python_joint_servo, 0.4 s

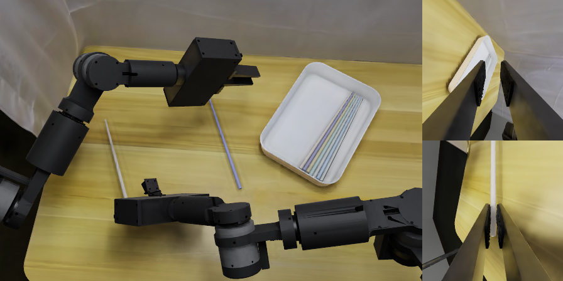R joints 162 -109 -14 76 48 -40 -80, 304 193 48, 19 67 -72, 31 -74 -60, 7. L joints 21 89 125 46 -78 -60 140, 559 -33 169, 35 -82 -46, 13 -44 89, 18. Camera 91 14 857, 42 3 -91, 7 -100 0
right.servo_j([2.821, -1.909, -0.252, 1.325, 0.834, -0.702, -1.392])
right.gripper.move(0.007)
left.servo_j([0.359, 1.557, 2.189, 0.795, -1.364, -1.052, 2.443])
left.gripper.move(0.018)

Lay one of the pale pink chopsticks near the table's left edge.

right.servo_j([2.832, -1.926, -0.351, 1.348, 0.872, -0.513, -1.389])
right.gripper.move(0.003)
